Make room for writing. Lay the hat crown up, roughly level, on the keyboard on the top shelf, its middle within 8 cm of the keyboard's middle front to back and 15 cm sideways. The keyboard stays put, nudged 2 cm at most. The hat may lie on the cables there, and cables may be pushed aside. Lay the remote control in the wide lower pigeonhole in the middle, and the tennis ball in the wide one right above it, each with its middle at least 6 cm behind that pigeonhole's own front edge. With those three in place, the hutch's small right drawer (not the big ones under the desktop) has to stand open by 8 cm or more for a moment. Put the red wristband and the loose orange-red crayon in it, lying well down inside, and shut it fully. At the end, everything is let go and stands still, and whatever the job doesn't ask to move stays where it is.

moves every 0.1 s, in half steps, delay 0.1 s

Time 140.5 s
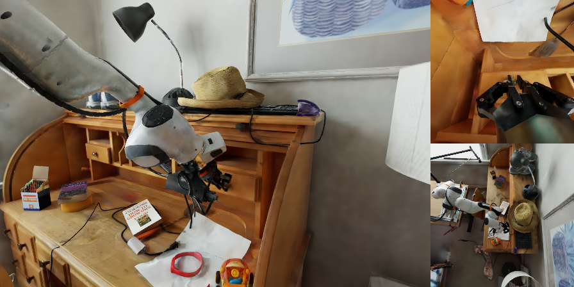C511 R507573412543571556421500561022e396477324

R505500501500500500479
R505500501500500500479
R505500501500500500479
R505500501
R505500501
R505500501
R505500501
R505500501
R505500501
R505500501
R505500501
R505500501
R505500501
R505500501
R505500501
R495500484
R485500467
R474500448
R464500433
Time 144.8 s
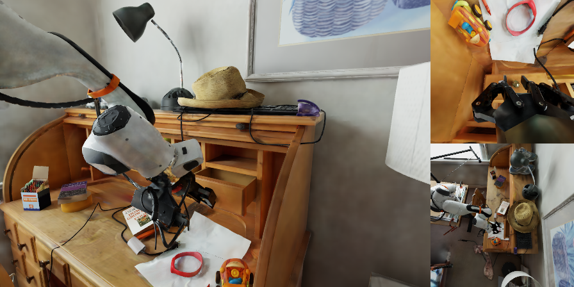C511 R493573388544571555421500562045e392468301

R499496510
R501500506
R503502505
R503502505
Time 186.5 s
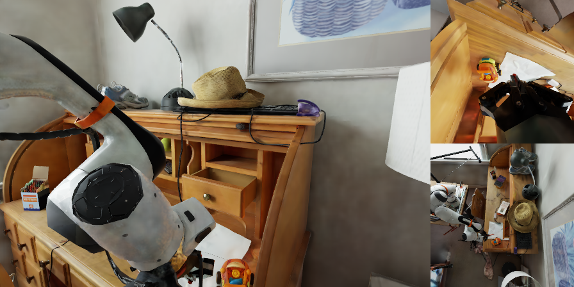C511 R487598350517581555402506521008e392470290

R505502501
R505502501
R505502501
R505502501
R505502501
R505502501
R505502501
R505502501
R505502501
R505502501
R503502501
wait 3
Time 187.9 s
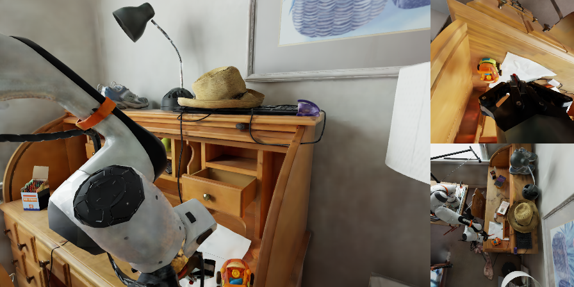C511 R487598350518581556403506522008e392470290

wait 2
R495462526
R492422553
R489386574
R482360583
R475350583493510504492
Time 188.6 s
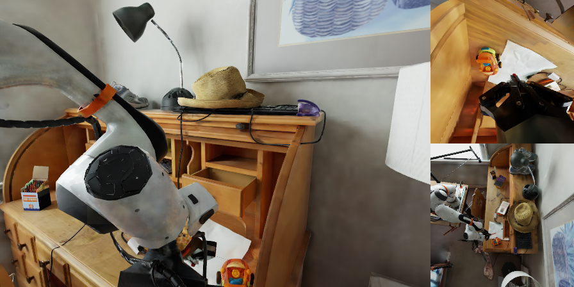C511 R488590357517580558402507520008e389467293

R467352578490518506492
R460356570487530510492
R454360563485538514492
R451368555480546517492
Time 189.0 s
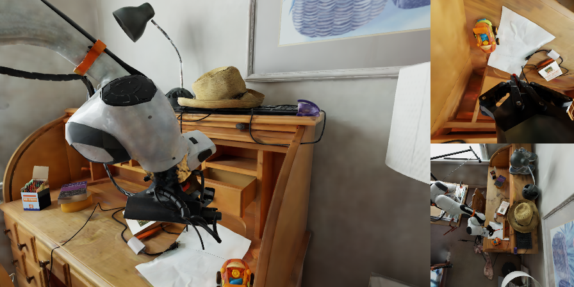C511 R486565374520581555404504529008e378457304

R454374551478550518492
R471404552479542515492
R493432558481534511492
R511458554485526509492
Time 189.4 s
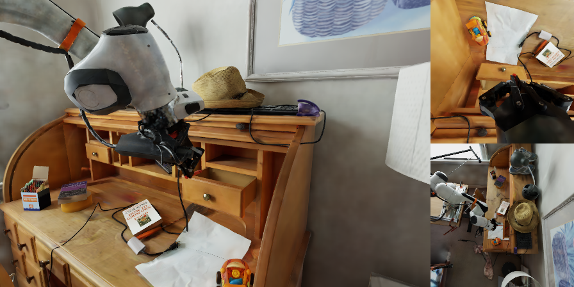C511 R482550384522587545410500544008e368451311

R532484558489518509492
R548500565491512508492
R554510563494508506492
R556518567495506508492
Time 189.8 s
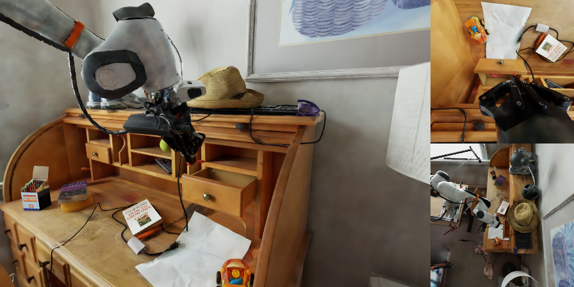C511 R484545393523590537414501551008e370452315

R553522561495504508492
R547518556495504508492
R543514549496504505492
R534510538495504503492
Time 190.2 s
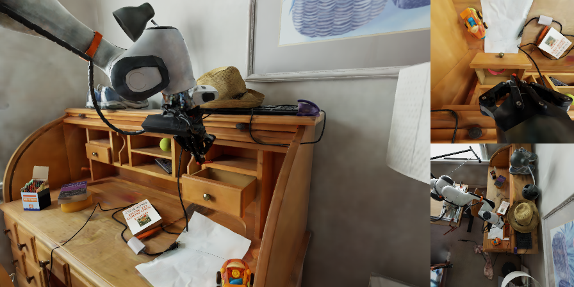C511 R490548401520592535414499551008e379458318

R525514527496504505492
R519518516497504507492
R513520511497504507492
R514522508497504507492
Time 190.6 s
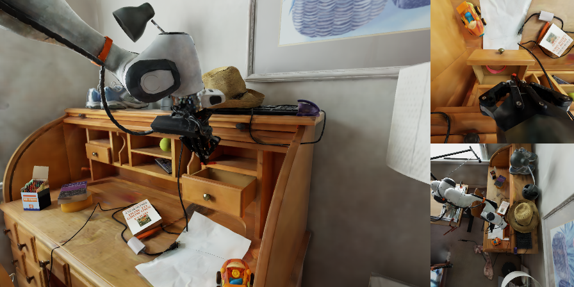C511 R492550404517593534414497551008e383462320

R511522507496504505492
R510522508496504505492
R508518509496504505492
R507512508497504502492
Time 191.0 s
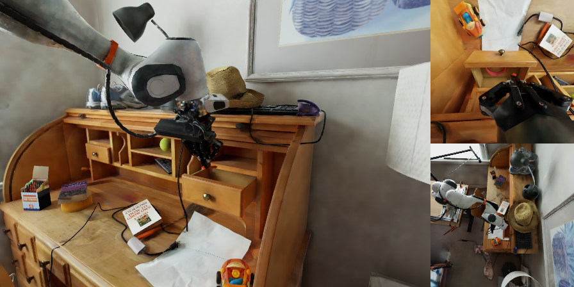C511 R493553405514593533414495551008e386464320

R509506507
R508502505
R505500504
R505500504
